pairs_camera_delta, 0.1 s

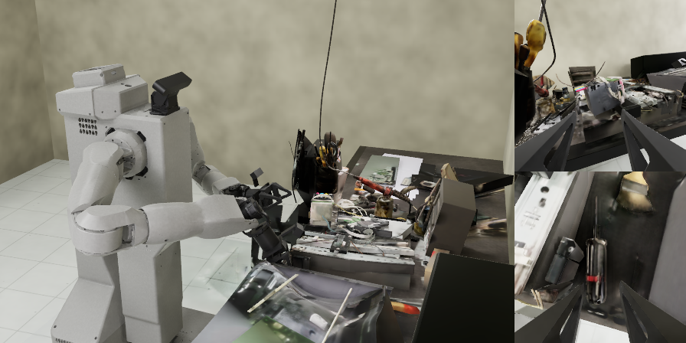R 92 285 1741, 57 80 18, -4 24 -97, 49. L 91 87 2073, 81 -2 -58, -53 39 -75, 63. Base. Camera 920, 0 -94 -34

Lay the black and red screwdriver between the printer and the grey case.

R: position x=+0 y=+12 z=+2 rotation rx=+0.1 ry=+0.1 rz=+0.5 grip=-1 | L: position x=+0 y=+0 z=+0 rotation rx=+0.0 ry=+0.0 rz=+0.0 grip=+1 | base forward=+0 left=+0 turn_left=+0.0
